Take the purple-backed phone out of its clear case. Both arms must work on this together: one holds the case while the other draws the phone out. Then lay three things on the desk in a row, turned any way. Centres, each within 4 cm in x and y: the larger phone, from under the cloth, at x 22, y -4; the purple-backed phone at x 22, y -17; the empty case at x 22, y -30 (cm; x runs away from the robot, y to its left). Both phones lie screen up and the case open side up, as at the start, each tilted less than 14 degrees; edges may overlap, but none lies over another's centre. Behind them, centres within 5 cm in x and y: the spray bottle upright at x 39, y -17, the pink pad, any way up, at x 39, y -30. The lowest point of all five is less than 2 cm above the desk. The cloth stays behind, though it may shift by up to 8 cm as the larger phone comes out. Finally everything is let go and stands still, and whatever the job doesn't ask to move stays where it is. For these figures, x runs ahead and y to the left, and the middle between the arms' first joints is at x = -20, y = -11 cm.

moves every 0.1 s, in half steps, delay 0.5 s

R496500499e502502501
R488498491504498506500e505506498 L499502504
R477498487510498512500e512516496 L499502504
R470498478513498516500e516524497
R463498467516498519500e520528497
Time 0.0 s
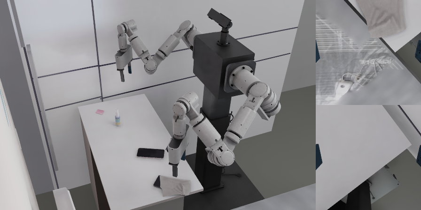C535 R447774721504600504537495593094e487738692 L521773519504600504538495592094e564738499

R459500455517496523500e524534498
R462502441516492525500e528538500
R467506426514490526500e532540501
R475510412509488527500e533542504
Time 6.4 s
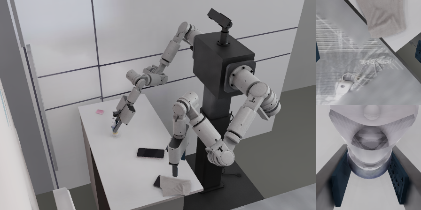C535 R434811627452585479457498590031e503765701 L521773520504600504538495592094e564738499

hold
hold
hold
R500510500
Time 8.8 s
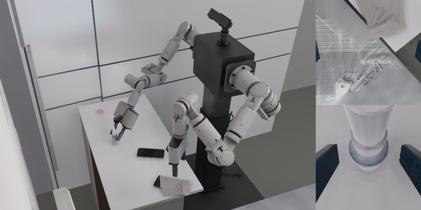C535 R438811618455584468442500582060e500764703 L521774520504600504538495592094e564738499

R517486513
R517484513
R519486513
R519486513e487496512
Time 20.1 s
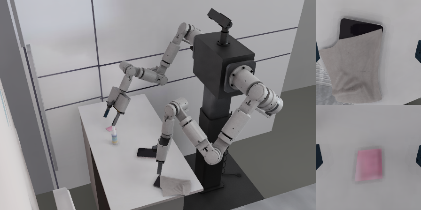C535 R426807649459586471443500582093e503772711 L499803554485599495519508598094e557761526

L480488584510496519500e510520555
L485488563510496514500e507514539
L493492536505498508500e504508523
L498496512e501502509
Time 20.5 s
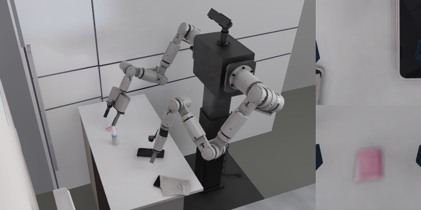C535 R426807649459586471443500582093e503772711 L491806577468595498513507599094e557770541

hold
hold
hold
hold
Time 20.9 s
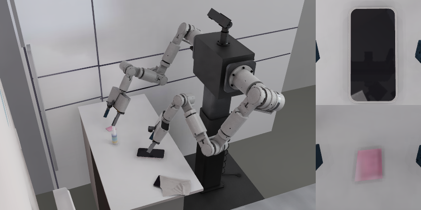C535 R426807649459586471443500582093e503772711 L487804593456590503509501600094e559774552

L499528502e516514502
L499582504e547538507
L503590503e553540507
L506544500e526520503
L502510501
hold
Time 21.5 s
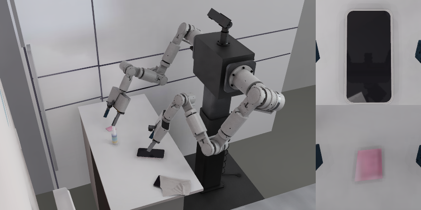C535 R426807649459586471443500582093e503772711 L486806594455589504509500600094e561776553

hold
hold
L501506498
L501512496
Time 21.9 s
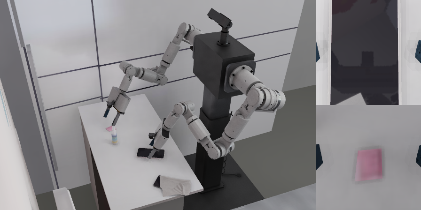C535 R426807649459586471443500582093e503772711 L487818595455589504509500600094e567781554

L502514494
L501510496e515510518
L500508500e514512524
L501510503
L500506500
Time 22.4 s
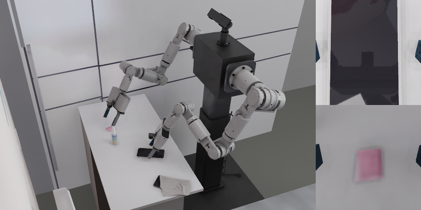C535 R426807649459586471443500582093e503772711 L487819595455589504509500600094e568781554

L500502500500500500460
L500500500500500500460
L500500500500500500460
L500500500500500500460
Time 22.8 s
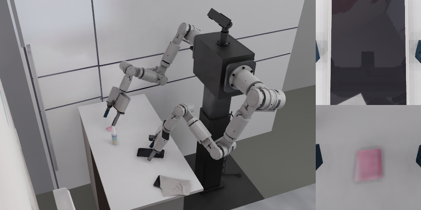C535 R426807649459586471443500582093e503772711 L487821594455589504509501600094e570783556

L500500500500500500460
L500500500500500500460
L500488500
L500476500
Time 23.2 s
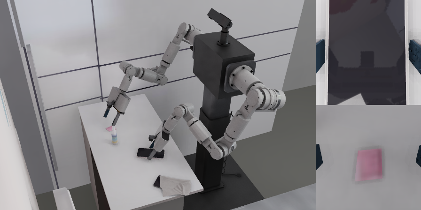C535 R426807649459586471443500582093e503772711 L487821594455589504509500600078e570783556

L500472500e491496518
L499480502e496498518
L499492502
hold
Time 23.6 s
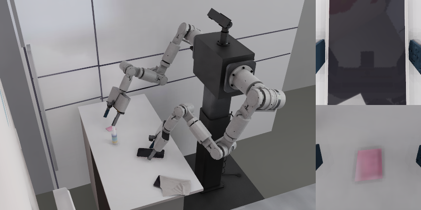C535 R426807649459586471443500582093e503772711 L487821594455589503509501600078e570783556

hold
hold
L496500511500512500490
L494500523500522500490
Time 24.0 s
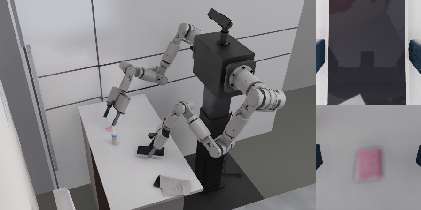C535 R426807649459586471443500582093e503772711 L487817594455589503509501600078e569782558

L496500518500516500490
L496500518500518500490
L493500525500524500490
L496498518500516500490
L496498518500516500490
L493500525500524500490
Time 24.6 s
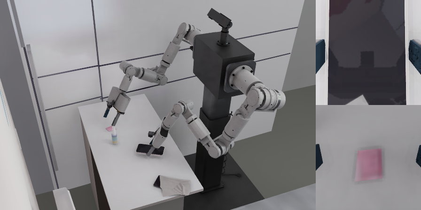C535 R426807649459586471443500582093e503772711 L486817597456589507518501598078e568781557

L495500519500516500490
L496498518500516500490e494496504
L495500526500524500490
L495500519503516499490
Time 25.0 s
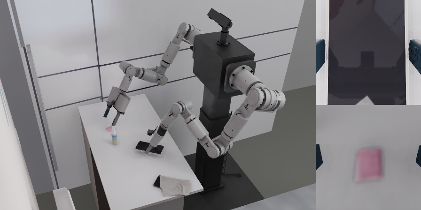C535 R426807649459586471443500582093e503772711 L485817601458590514535501594078e565780555

L496498518502516501490
L495498524500524500490
L495500519500516500490
L493498519500516500490
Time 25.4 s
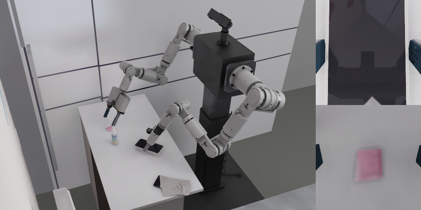C535 R426807649459586471443500582093e503772711 L484817605461590520547502588078e563778554

L493498525500524500490
L496500518500516500490
L496502518500516500490
L495504524500524500490
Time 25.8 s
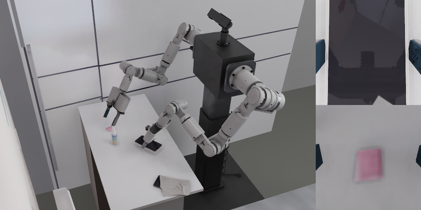C535 R426807649459586471443500582093e503772711 L483817610464590526560501580078e560775553

L496502518500516500490
L496502518500514500490
L494504521502518501490
L495504519503518499490
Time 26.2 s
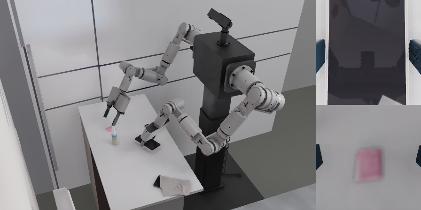C535 R426807649459586471443500582093e503772711 L482817614469590531572501569078e557773553

L498502510501510498490
L497500509500508500490
L497502514500512500490
L496502516500514500490
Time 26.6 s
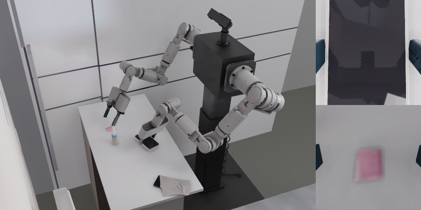C535 R426807649459586471443500582093e503772711 L481818618473590535581501559078e554770553

L497502514500512500490
L497500509500508500490
L497500508500508500490
L498500510500508500490
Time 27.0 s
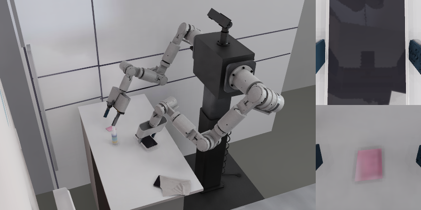C535 R426807649459586471443500582093e503772711 L480819621477590537585500552078e552768554

L498502510500508500490
L497502508500508500490
L497500508500506500490
L499500508502506501490
